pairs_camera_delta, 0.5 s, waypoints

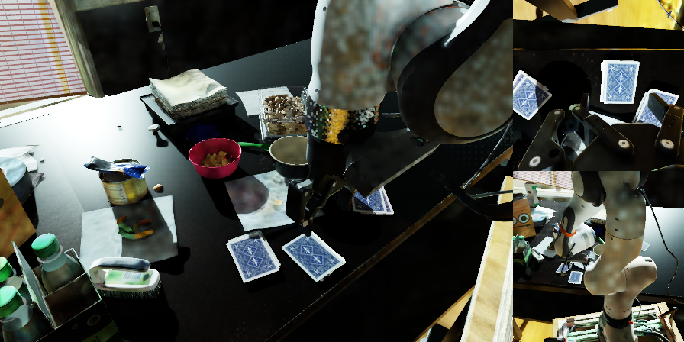R 109 76 546, 3 80 60, -79 39 -47, 83. Camera 480, -3 -80 -61

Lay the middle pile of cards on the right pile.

position x=-4 y=+74 z=+38 rotation rx=+0.4 ry=+1.0 rz=+0.8
